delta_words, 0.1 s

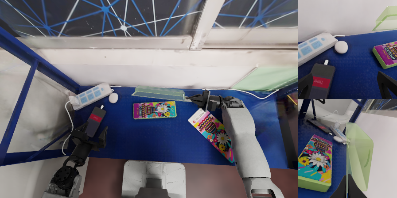R 162 678 207, -99 -2 12, 11 -50 86, 2. L -260 623 68, 22 43 88, 97 0 -24, 89. Camera 776, -4 96 29, 100 4 0

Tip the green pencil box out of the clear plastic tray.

R left 1 up 17 near 4 tipnear 9 tipleft 1 close 2 L right 0 tipaway 0 open 1
